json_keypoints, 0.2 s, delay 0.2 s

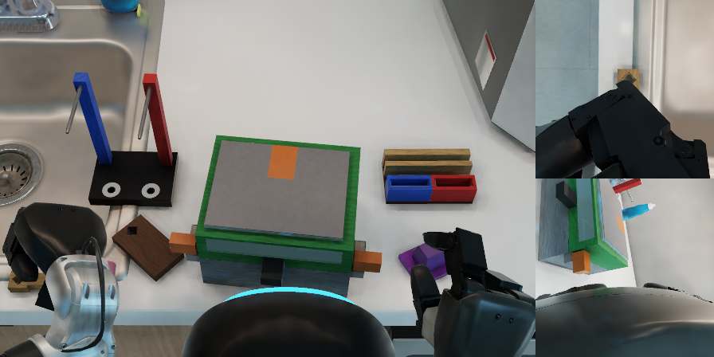R 255 -128 136, 85 49 -20, 30 -15 94, 33, tips -43 64 121, -40 104 116, -61 44 48. L 285 260 24, -4 26 -96, 100 4 -3, 24, tips 38 72 121, 39 101 116, 60 45 48. Camera -114 -2 757, 59 3 -81, 4 -100 -2
{"right": {"points": [152.8, -186.6, 159.2, 246.9, -124.3, 110.9, 262.9, -132.2, 160.4], "thumb": [-42.9, 64.0, 121.3], "index": [-39.7, 103.8, 116.4], "middle": [-60.8, 44.4, 48.5]}, "left": {"points": [289.4, 228.6, 139.3, 306.8, 260.9, 22.9, 262.9, 259.0, 24.1], "thumb": [38.4, 72.0, 121.4], "index": [39.3, 100.8, 116.2], "middle": [60.4, 44.8, 47.5]}}

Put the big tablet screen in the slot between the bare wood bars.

{"right": {"points": [153.0, -186.9, 158.8, 247.6, -124.6, 112.2, 262.6, -132.1, 158.5], "thumb": [-42.9, 63.3, 121.4], "index": [-39.9, 104.3, 116.5]}, "left": {"points": [295.8, 198.7, 189.7, 316.4, 204.3, 67.0, 250.5, 212.5, 74.5], "thumb": [40.1, 63.3, 123.0], "index": [41.9, 107.9, 117.6]}}
